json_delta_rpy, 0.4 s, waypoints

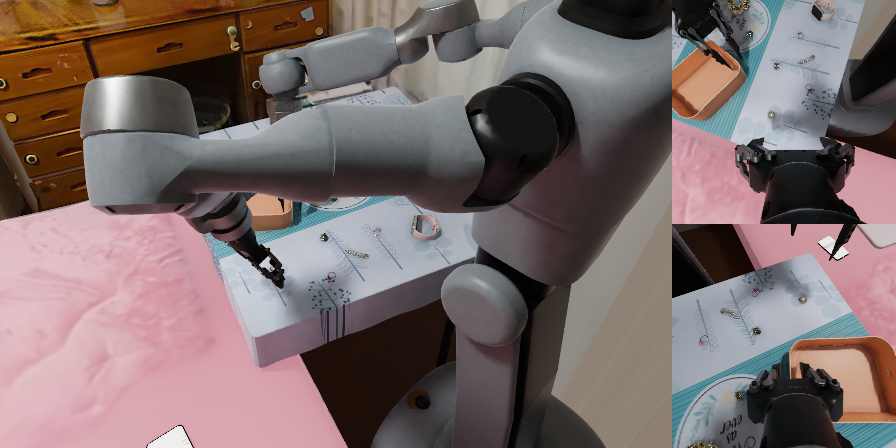R 504 67 28, -30 29 -91, 69 72 0, 35. L 371 261 78, 0 -29 -96, -100 3 0, 102. Camera -206 677 904, 48 -52 -71, -73 -68 0

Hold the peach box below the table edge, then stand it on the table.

{"right": {"position": {"x": -0.6, "y": 0.7, "z": 0.1}, "rotation": {"roll": 0.0, "pitch": 0.0, "yaw": 0.1}, "grip": 0.00}}
